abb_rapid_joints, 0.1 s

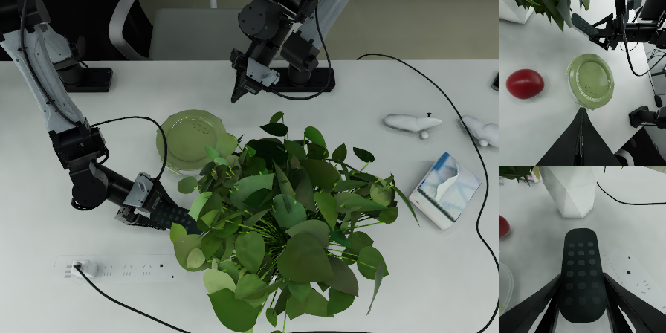R joints 25 119 68 6 -36 -30, 412 -12 59, 28 77 -58, 94 -35 -1, 55. L joints -45 40 33 -38 0 -45, 168 141 157, 49 -50 -71, -15 -85 50, 0. Camera 692 165 834, -46 1 -89, 1 100 1
T_ROB_R: MoveAbsJ [24.5,119.1,68.3,5.9,-35.8,-29.5], vmax, fine, tool0;
T_ROB_R: g_MoveTo 54.8;
T_ROB_L: MoveAbsJ [-44.9,39.8,32.6,-38.0,0.4,-44.7], vmax, fine, tool0;
T_ROB_L: g_MoveTo 0.0;

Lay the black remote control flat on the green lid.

T_ROB_R: MoveAbsJ [29.4,111.6,63.4,4.8,-30.1,-23.8], vmax, fine, tool0;
T_ROB_R: g_MoveTo 40.2;
